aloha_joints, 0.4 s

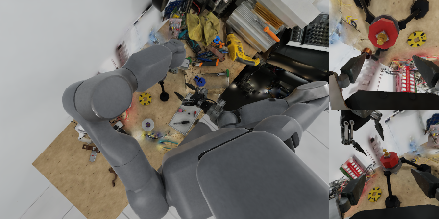R joints -44 23 -57 134 47 31 47, 343 -72 202, 87 44 -23, 34 -86 -37, 88. L joints -65 -91 104 -95 -52 33 46, 470 11 221, 20 16 -97, -84 54 -9, 88. Camera 172 95 1094, 11 -5 -99, -39 -92 0
[-1.127, -1.595, 1.820, -1.651, -0.905, 0.567, 0.804, 1.00, -0.772, 0.404, -0.993, 2.335, 0.818, 0.548, 0.817, 0.99]

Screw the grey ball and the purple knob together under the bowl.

[-0.977, -1.598, 1.638, -1.556, -0.577, 0.619, 1.087, 1.00, -0.772, 0.404, -0.993, 2.335, 0.817, 0.546, 0.815, 1.00]
